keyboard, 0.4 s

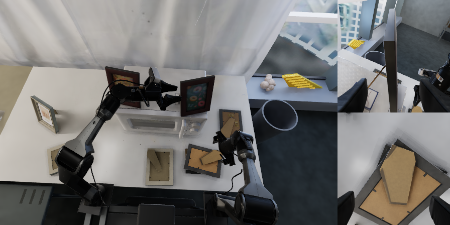R 268 868 206, -13 99 3, 30 6 -95, 87. L 39 600 374, 95 24 17, 24 -28 -93, 58. Camera 992, 2 90 43, 100 -2 0

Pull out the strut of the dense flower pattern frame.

R> a2 f52 s2 k2 l4 x8
